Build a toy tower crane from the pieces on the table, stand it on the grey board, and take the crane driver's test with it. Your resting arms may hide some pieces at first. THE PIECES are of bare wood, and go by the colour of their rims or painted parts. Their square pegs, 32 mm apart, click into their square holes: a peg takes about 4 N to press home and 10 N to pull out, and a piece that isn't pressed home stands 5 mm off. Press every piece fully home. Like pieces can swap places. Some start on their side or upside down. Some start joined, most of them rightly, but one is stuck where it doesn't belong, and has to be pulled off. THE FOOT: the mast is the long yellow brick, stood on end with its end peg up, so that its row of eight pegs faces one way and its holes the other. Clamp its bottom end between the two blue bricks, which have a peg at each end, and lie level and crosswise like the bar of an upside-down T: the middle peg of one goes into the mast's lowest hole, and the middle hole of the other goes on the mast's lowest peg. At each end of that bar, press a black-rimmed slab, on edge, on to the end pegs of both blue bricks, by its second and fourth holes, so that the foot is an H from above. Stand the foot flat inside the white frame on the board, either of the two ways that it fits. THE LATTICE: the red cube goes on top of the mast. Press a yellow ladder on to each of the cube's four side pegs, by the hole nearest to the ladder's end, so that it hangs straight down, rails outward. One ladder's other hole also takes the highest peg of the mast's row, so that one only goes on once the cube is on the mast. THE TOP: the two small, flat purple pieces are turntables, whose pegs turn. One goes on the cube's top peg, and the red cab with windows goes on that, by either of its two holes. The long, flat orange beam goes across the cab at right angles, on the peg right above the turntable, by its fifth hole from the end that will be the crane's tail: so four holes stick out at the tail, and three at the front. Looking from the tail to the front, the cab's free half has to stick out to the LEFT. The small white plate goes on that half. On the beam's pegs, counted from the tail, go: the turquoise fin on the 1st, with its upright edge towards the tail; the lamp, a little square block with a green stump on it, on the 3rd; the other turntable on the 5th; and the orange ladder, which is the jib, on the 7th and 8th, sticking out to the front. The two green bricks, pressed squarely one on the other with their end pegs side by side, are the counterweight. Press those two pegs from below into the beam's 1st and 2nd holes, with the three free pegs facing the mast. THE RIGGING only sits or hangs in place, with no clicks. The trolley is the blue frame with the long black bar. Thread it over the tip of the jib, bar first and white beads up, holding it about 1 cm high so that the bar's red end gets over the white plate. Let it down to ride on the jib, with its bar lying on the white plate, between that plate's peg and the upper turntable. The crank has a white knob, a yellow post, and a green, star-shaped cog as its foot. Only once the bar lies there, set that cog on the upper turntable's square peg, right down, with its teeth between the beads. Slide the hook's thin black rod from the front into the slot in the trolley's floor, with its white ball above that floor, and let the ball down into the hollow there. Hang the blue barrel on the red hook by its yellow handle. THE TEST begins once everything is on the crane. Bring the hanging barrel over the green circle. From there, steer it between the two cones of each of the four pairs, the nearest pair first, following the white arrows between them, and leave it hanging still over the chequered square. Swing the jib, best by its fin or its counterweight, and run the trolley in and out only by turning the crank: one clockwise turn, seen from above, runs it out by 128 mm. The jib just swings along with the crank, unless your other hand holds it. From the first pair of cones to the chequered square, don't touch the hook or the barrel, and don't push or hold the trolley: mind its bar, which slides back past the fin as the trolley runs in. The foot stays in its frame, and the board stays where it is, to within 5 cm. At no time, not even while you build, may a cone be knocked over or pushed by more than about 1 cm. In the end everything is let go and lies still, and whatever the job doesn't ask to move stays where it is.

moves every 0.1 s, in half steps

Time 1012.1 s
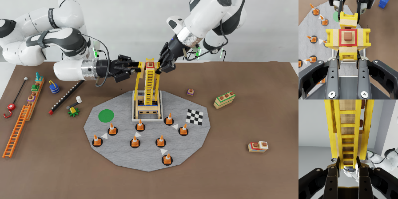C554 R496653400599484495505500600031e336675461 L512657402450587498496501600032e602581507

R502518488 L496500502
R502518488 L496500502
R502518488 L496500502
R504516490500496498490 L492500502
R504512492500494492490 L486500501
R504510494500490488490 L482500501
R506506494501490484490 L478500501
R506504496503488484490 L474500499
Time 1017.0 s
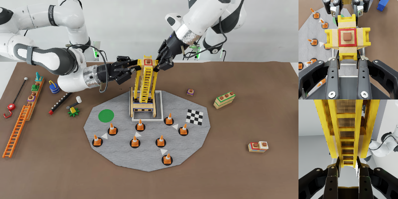C554 R495649400594465503495496600031e336659459 L509655402449586498498501600032e601581507

R504532500491502518490 L524520497
R504532500493502516490 L524520497
R504532500493502514490 L524520497
R504532500496502512490 L524520497
R504532500498502510490 L524520497
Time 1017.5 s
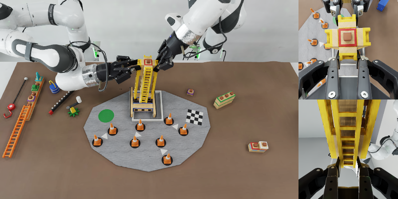C554 R495649400595469504496499600031e336655460 L509655402449586498498501600032e601581507

R504530500498502508490 L524520497
R504530498500502508490 L524520497
R504530498500502506490 L524520497
R504530498500502506490 L524520497
R504530498500502506490 L524520497
R504530498500502506490 L524520497
R504530498500502506490 L524520497
R504530498500502506490 L524520497
R504530498500502506490 L524520497
R504530498 L524520497
R504530498 L524520497
R504520498 L518514499
R504510498500500504490 L512506498
R504502498500500502490 L508500500500500500490
R504492498 L502492500
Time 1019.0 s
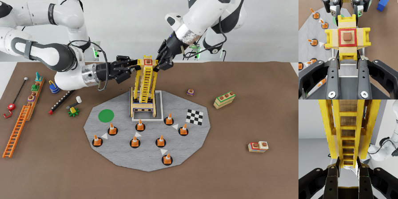C554 R495649400595470504496499600031e336653460 L509655402449586498498501600032e601581507

R504488498e506472498 L500488500
R506484498500500498490e508470498 L496486500
R506484498 L496486500
R506484498 L498486500
R508484496 L500486498
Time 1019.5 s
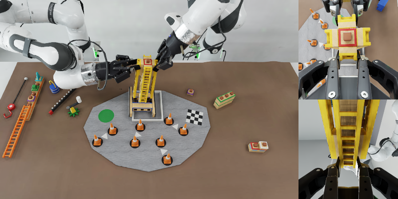C554 R495649401596472504495499600031e336648461 L509655403449586498498501600032e601581507

R508486496 L500486498
R510486494498500492490 L502486498
R510486494498502492490 L502486496500500498490
R510486494498502490490e509506486 L504486496
R512490494500502490490e511508484 L506488496500500494490
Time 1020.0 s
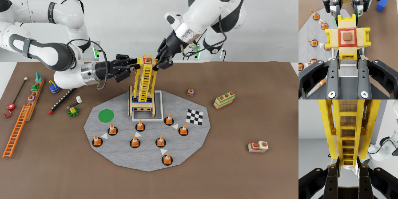C554 R495648401595470503496499600031e337647461 L509653403449586498498501600032e601581507

R512494494500502492490 L506492496500502492490
R512500494500500492490 L506498496500502492490
R510504496500502492490 L504502496498502490490
R508506496500502492490 L502504498498502490490
R506506496500504492490e504510490 L500504498500502490490
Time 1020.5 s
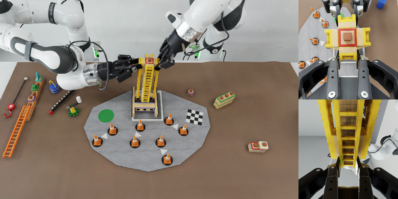C554 R497647400594467503497500600031e338648459 L511652402451587498500502600032e602581507

R504504498500504492490e504510492 L498502498500502492490
R502504496500504492490 L496502498500502492490
R502504496500502494490 L496504496500502492490
R500504494 L494504496500500492490
R500504494e504498496 L494504496500500492490
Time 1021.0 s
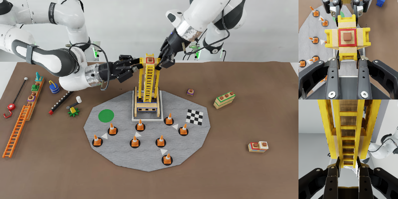C554 R497647400593464503497501600031e339648458 L511652402453588498501502600032e601581507

R498504494e502496498 L492504496500500494490
R498504496 L492506498
R498504496 L492506498
R498502496 L492506498
L492504500
